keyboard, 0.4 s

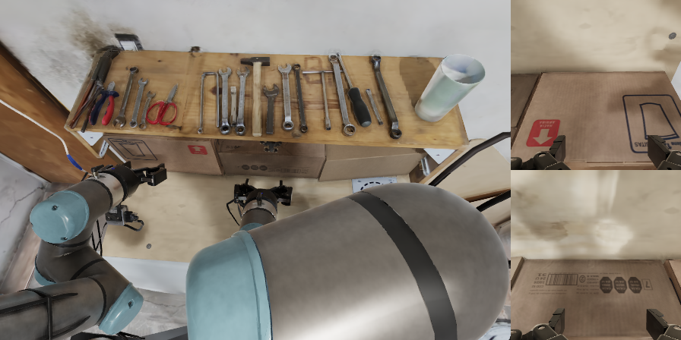R -9 721 312, 5 68 73, -100 0 7, 88. L -319 649 335, 7 73 68, -100 0 10, 87. Camera 886, -4 90 44, 100 5 0

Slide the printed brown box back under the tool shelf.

esc
